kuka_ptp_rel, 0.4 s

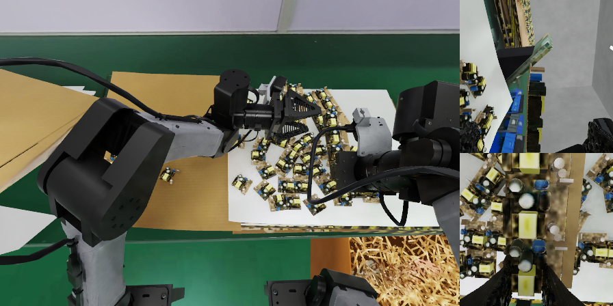R joints -15 59 57 -65 -6 -12, 222 -250 117, 39 1 -92, -4 -100 -3, 23. L joints -34 122 71 46 59 -78, 347 -204 128, -7 -100 -4, -13 -3 99, 77. Camera 45 -18 523, 49 -2 -87, -3 -100 1

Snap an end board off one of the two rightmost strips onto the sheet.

R: PTP_REL {A1 0.62, A2 -0.08, A3 0.06, A4 -0.06, A5 0.77, A6 0.78}
R: GRIP(0.0)
L: PTP_REL {A1 -1.01, A2 0.88, A3 1.33, A4 -0.18, A5 -0.67, A6 -0.50}
L: GRIP(77.8)
